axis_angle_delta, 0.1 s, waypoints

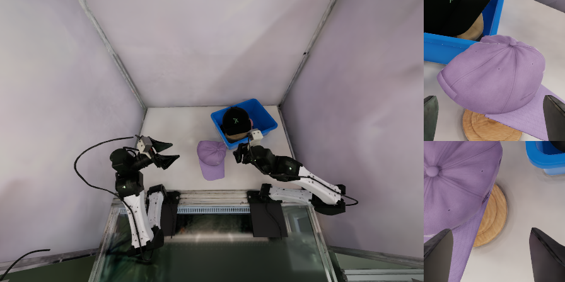R 166 -134 311, 79 41 -45, 36 -91 -20, 51. L 138 176 382, 54 -84 0, -84 -54 9, 70. Camera -171 -6 976, 51 1 -86, -1 -100 -2

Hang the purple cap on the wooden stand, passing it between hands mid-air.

right position: 0.6 0.3 1.2; rotation: 0.56 -0.66 -0.51 2.3; gripper: 5.2
left position: 0.0 -0.1 0.0; rotation: 0.82 -0.52 0.23 0.5; gripper: 7.0
